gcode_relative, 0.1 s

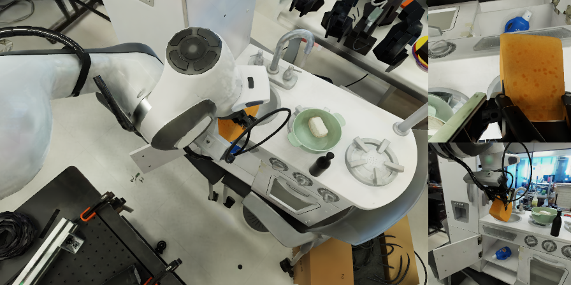R 707 1 358, 35 4 -94, -8 100 1, 44. Camera 435 -208 937, 29 30 -91, 72 -70 0

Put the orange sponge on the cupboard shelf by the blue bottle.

G91 G1 X-13.9 Y-3.0 Z-15.4 A-0.1 B0.2 C-1.8 S4.3
